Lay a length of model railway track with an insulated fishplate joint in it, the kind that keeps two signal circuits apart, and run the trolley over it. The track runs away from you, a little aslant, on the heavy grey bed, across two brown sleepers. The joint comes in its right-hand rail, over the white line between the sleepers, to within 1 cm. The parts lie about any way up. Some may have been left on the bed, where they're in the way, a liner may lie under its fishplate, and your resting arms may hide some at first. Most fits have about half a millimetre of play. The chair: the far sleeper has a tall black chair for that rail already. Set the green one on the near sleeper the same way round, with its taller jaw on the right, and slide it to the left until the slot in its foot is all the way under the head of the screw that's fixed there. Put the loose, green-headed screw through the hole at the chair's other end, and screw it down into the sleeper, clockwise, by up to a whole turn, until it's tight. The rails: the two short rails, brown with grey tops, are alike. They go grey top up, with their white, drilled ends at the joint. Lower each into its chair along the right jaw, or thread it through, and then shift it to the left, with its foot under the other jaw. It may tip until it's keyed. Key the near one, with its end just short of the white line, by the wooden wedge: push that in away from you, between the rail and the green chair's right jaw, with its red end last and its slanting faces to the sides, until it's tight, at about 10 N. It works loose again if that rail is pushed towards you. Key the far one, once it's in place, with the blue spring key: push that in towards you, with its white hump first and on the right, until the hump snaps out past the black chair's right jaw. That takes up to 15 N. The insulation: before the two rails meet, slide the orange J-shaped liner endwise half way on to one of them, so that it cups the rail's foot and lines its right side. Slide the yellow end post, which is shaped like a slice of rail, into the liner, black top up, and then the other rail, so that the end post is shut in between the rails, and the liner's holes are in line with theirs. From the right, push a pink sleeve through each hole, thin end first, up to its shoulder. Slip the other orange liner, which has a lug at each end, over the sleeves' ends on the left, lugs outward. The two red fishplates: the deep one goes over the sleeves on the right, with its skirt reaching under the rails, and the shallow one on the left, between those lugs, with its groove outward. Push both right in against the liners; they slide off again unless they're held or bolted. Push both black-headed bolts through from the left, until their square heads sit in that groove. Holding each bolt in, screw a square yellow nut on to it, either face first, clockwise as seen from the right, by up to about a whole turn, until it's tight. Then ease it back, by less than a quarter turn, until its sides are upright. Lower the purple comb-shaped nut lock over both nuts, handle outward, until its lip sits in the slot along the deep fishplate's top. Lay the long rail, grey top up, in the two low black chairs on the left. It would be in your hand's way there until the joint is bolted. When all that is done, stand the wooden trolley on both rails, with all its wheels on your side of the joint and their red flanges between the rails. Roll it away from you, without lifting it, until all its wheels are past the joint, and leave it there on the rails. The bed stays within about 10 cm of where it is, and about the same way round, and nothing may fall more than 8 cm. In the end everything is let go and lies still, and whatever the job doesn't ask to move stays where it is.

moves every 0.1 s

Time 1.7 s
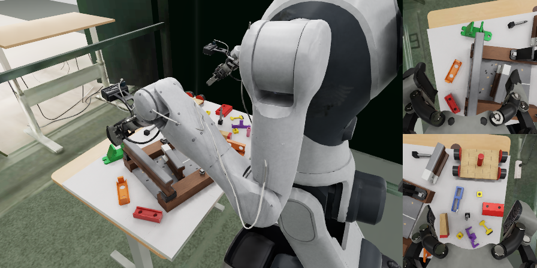C536 R513623515440574529544500590121e613612465 L445620415449572547566498575121e533608343

R515504488495499489500 L517511487490499490500
R513503489496499490500e512491538 L514509489492499492500e486498489
R510501492497500492500e529477568 L510506492494500494500e482495481
R508501499501498494500 L506503494495501497500
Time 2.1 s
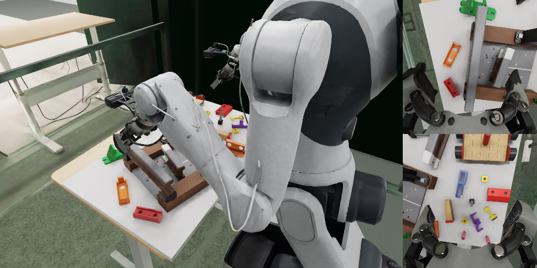C536 R518624510449583523544502590121e617608479 L451624411458582538565498576121e528607338

R508501502502498495500 L505502496496501498500
R507503496499499495500e512479536 L506504495496501497500
R507502498499499495500e511477537 L504504494496501498500
R506501501501499496500 L504504495496500498500
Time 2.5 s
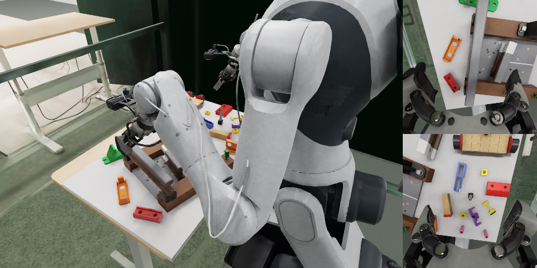C536 R521626509454587521543501590121e622601492 L453625409461586534565499576121e518602328

R505501500500500496500 L505504496497500497500e475483478
R505502497499500496500e503482523 L504504496496501498500
R505501499500499496500 L503504495496501498500
R504500500 L503503497e483486487
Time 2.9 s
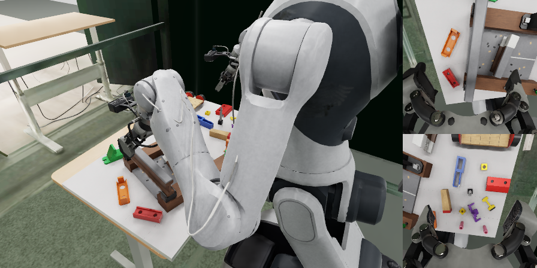C536 R522626508459589519543500590121e623596498 L455627407465589531565499576121e511597322

Re502490511 L500501498e489490491
Re502492509
R500499502
hold
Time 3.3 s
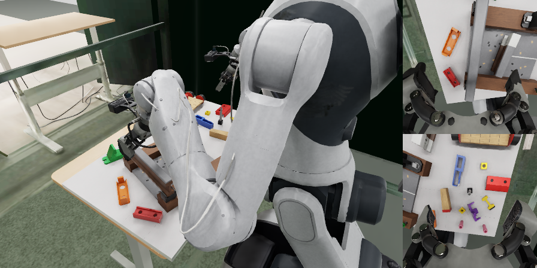C536 R523626508459589519543500590121e623594500 L455627407465589530566500575121e509595320

hold
hold
L500511503501503501460
L500520505501505501460
L503524503500505500460e499493489
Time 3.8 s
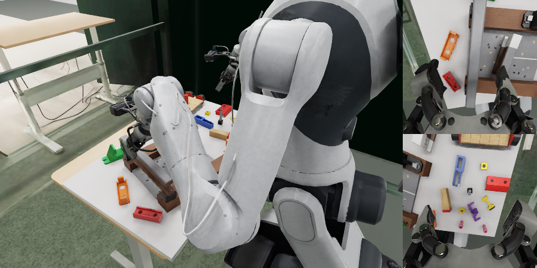C536 R523626508459589519543500590121e623593500 L455631409465587534569500572084e510595319

L502514502501503500460e493489489
L501511499500502500469
L501512501500502501484
L502512501500503500500
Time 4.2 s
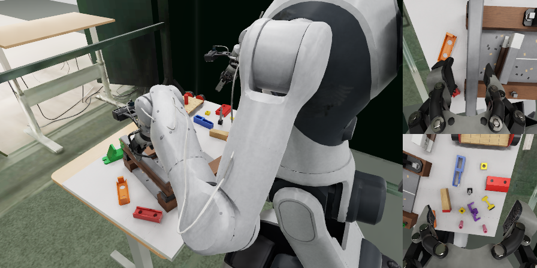C536 R523626508459589519543500590121e623593500 L455636410465587536572500570048e509592316

L502510501e496494495
L501509501500502500500e494493495
L500508501
L501508501500502501500
